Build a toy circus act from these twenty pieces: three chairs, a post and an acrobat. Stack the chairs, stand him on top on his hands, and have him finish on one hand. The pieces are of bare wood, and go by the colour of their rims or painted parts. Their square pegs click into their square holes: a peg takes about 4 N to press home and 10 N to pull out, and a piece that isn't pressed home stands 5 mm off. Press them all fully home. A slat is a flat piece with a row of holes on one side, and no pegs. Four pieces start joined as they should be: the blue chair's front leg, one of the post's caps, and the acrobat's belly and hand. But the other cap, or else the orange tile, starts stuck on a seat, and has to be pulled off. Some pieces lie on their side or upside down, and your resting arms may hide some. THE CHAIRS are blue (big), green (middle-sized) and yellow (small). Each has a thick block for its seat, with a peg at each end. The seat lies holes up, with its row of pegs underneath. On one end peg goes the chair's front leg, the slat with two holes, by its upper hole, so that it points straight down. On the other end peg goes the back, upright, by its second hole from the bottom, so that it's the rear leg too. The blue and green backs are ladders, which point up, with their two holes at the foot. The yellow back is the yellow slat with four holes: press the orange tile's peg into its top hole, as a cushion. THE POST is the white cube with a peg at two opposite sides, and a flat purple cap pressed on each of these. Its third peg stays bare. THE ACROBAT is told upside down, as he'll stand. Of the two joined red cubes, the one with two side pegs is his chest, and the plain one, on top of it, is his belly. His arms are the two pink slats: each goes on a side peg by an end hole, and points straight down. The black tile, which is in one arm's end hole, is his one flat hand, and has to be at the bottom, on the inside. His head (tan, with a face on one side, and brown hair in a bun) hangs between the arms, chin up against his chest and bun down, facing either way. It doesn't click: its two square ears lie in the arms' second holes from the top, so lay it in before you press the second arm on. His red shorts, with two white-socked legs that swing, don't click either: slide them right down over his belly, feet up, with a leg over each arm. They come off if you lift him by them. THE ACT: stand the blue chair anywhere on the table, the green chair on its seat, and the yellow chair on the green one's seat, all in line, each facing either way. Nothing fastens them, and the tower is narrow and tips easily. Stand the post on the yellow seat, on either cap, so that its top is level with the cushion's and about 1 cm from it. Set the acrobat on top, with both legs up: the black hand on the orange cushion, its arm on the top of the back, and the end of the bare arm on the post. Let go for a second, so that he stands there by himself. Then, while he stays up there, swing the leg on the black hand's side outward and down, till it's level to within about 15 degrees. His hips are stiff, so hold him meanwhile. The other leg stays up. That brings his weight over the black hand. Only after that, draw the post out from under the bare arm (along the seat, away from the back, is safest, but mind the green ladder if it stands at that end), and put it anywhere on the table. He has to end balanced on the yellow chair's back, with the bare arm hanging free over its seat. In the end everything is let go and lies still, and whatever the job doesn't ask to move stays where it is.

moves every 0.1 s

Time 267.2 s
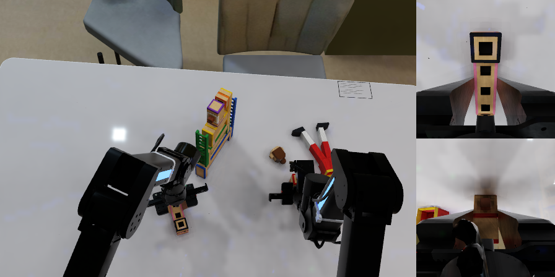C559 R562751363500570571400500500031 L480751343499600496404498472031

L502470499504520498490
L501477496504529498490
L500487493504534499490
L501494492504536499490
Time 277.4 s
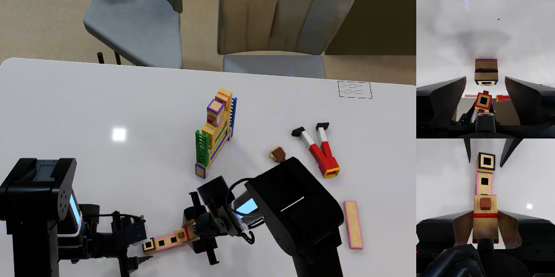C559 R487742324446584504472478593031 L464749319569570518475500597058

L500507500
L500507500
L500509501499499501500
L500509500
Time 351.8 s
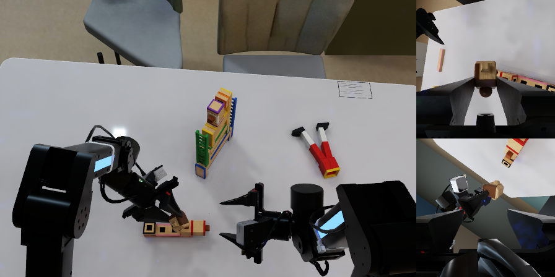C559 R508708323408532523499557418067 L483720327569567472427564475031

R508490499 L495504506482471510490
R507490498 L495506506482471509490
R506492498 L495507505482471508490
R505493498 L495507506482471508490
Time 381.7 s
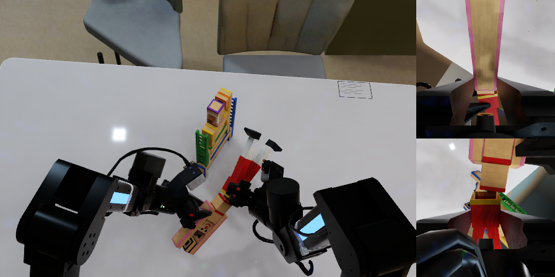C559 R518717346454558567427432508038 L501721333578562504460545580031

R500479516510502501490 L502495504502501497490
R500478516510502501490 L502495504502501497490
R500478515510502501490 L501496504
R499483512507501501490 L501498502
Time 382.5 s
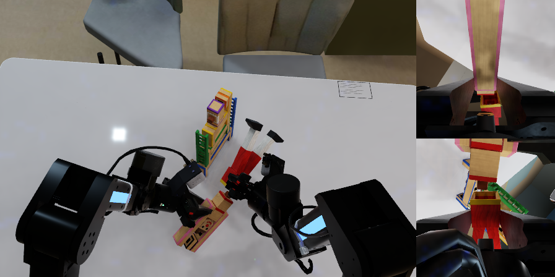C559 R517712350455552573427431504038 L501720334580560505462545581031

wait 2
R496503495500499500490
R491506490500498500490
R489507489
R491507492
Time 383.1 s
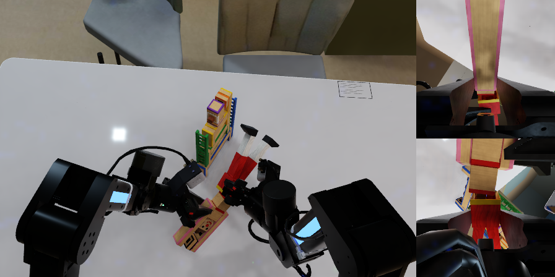C559 R515714347453552572427431502038 L501720334580560505462545581031

R498505494
R503504493
R504504493
R504505492
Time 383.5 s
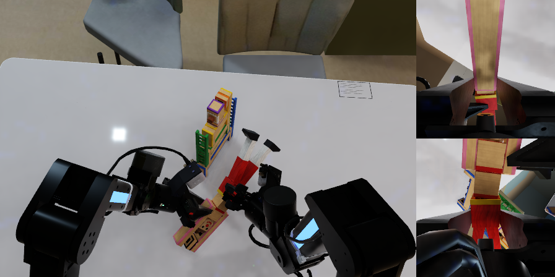C559 R516715344454551573427431503038 L501720334580560504462545581031

R502504494500503502490
R501504495500505504490
R500504496500507505490 L498500502
R500504496500507505490 L499500502
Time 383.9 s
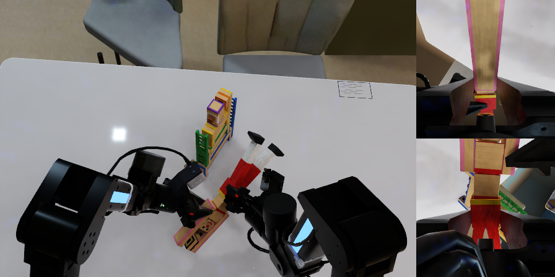C559 R516715344456548576431428505038 L501720333580559504462545581031

R499504497500507504490 L499500502
R499504497501507504490 L499500502
R497504497500505502490
R495504497
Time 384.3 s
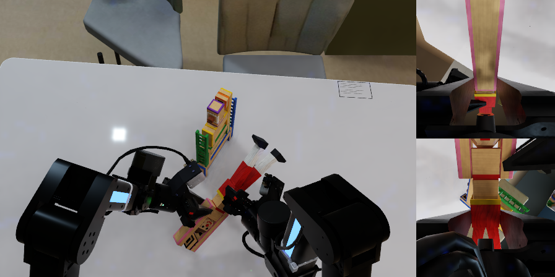C559 R515716343461545580435425510038 L501720334580560505462545581031

R495505497
R495505496
R496505495
R497504496
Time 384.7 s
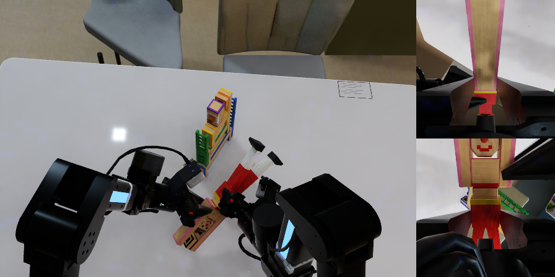C559 R513717342461545580435425510038 L501720334580560505462545581031

R498503497
R498503497
R498503497
R499502498
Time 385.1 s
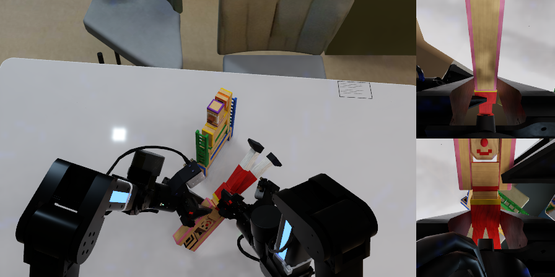C559 R513717342461545580435425510038 L501720334580560505462545581031

R500501499
R501501499
hold
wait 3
R500501500500499500516
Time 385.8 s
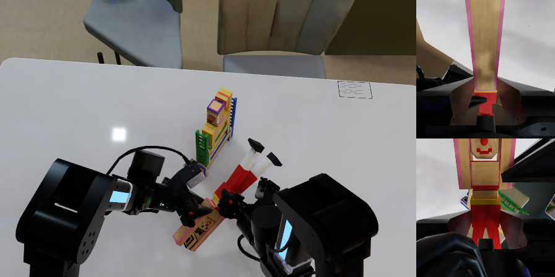C559 R513717342461545580435425510039 L501720334580560505462545581031

R500501500500499500516
R500500500500500500513
R500502498
R499503498 L501498500
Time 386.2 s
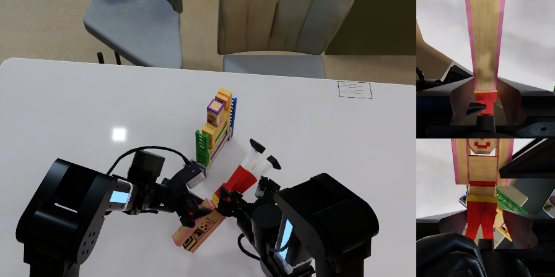C559 R513716342461544581435425509052 L501720334579561505461545580031

R499502499 L501498500
L501498501
L501498501
L501498500
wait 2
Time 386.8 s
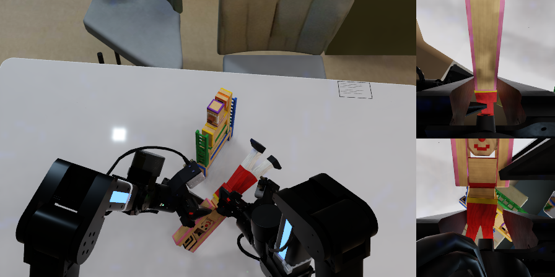C559 R513717342460544581435425510052 L501720334579560505461545580031

hold
hold
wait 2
R502499498
R502498495
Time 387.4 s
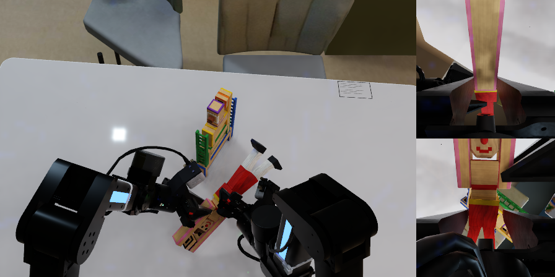C559 R513717342461545580435425510052 L501720334580560505462545581031

R504494491
R506490489
R507486489
R508483490
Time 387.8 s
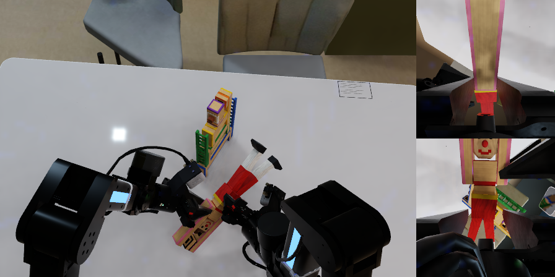C559 R516714337461545580435425510052 L501720334580560505462545581031

R509482493
R508482495
R508482497 L498497505
R508483498 L496494509
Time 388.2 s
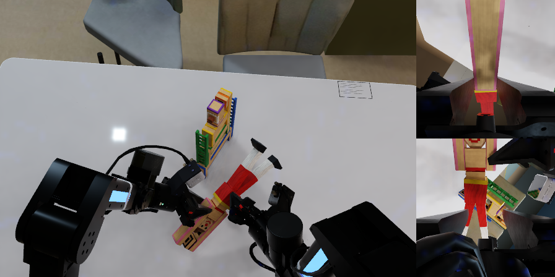C559 R519706335460544581436424510052 L501719335580560505462545581031

R509484499 L497476516503498501490
R509483500 L498459520507496502490
R508483499 L501447525512494502490
R508483499 L501446528515492502490
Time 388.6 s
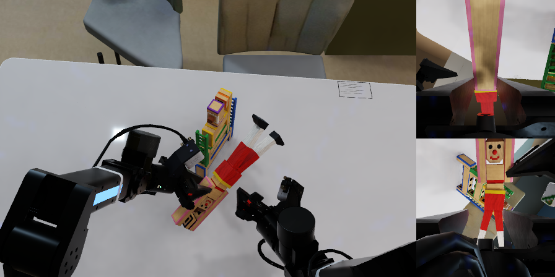C559 R522700334460544581436424510052 L501706341580559512460537584031

R508483499 L500449528515490502490
R508483500 L501450529516489502490
R508482500 L504448531517487500490
R508481500 L505447533519486498490
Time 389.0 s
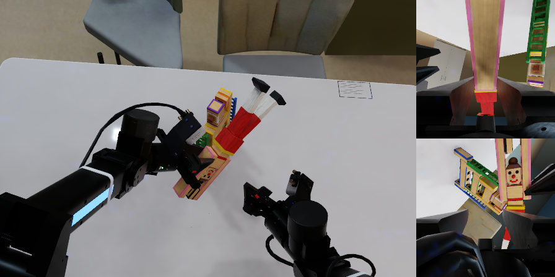C559 R525692334461545580436424510052 L502684352577554535449518584031

R508481500 L504446536520485496490
R508482500 L504446538521484494490
R507484500 L504446539522482492490
R505486500 L504445540522482490490
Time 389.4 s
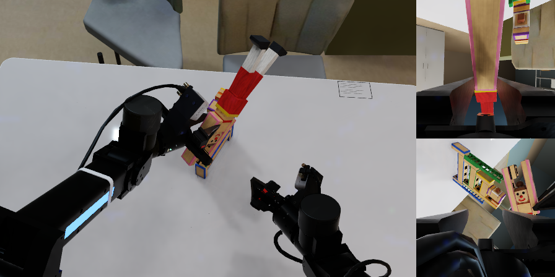C559 R528686334461545580435424511052 L504667363572538557437502578031

R503489500 L503445541523481486490
R503492501 L502447543524481483490
R502494501 L501457542522481481490
R501495502 L500462540521481479490
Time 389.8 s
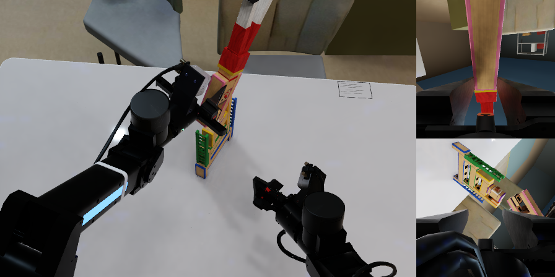C559 R529685334460546579435425511052 L506653377565508575425494566031

R500495502 L499475538520482477490
R500494502 L498486537520483475490
R500494502 L495505525513487482490
R500496502 L492519512506491489490
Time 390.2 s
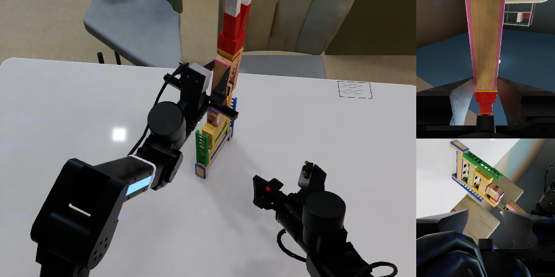C559 R529684334460545580435425511052 L508655387555481582417498555031

R500498501 L492513506503494493490
L493507505502495494490
L493500504502494495490
L493497504501494496490
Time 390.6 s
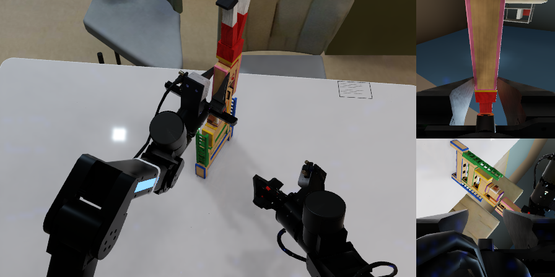C559 R529683334460545580435425510052 L508660387554478581417499555031

L493495504501494496490
L492496505500494496490
L492496505500494497490
L492496505500495497490
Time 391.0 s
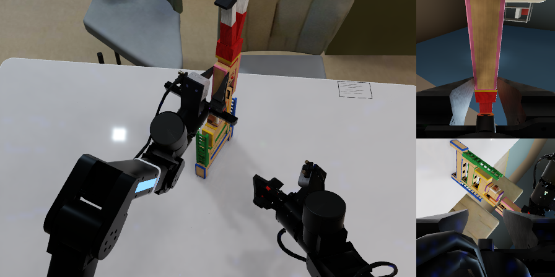C559 R529683334460545580435425510052 L508659388552478582415499553031

L494497504500496497490
L496497502501497498490
L498498502
hold
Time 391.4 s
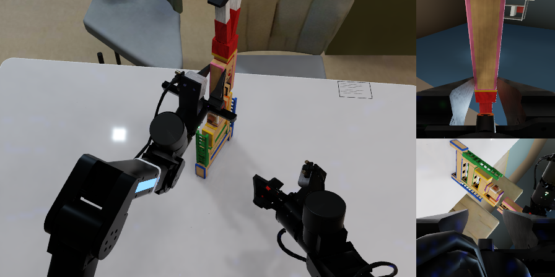C559 R529683334460545580435425510052 L506658388549476584414501551031

hold
hold
hold
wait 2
L500503500
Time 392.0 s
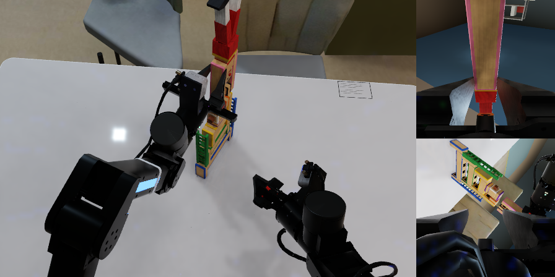C559 R529683334460545580435425510052 L506658388549476584414501551031

L499506500
L499508499
L499507499501500499490
L499506499
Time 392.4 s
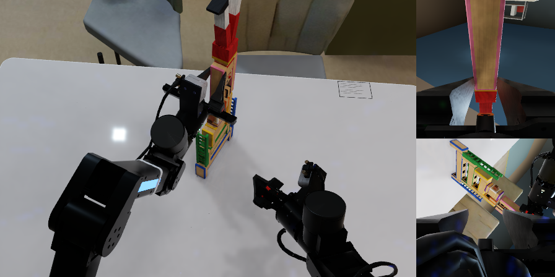C559 R529683334460545580435425510052 L506661388549475584414501551031

L499504499
hold
hold
hold
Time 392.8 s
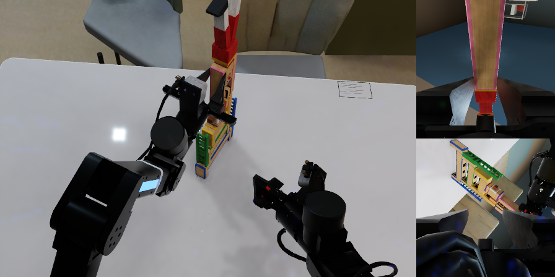C559 R529683334460545580435425510052 L506661388549474583414501551031

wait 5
L500501500
hold
L500502500
L500503500
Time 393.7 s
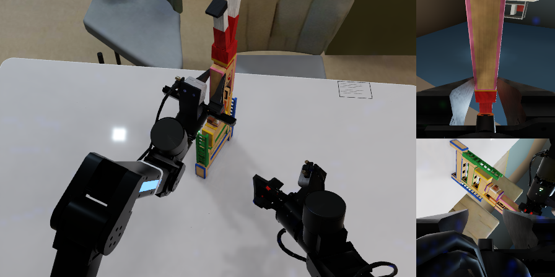C559 R529683334460545580435425510052 L506662388549474583414501551031

L500503500
hold
hold
hold
L500500500500500500520
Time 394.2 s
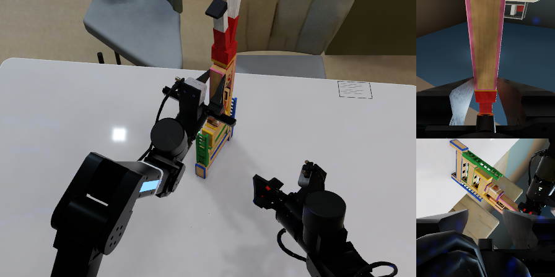C559 R529683334460545580435425510052 L506662388549474583414501551031

L500500500500500500520
L500501500499500500516
L501507502497500501500
L501508502497500501500
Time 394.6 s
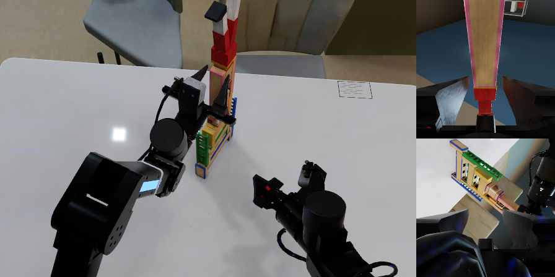C559 R529683334460545580435425510052 L506661388548472583414501550050

L501505501
L501504500
L501503500
hold
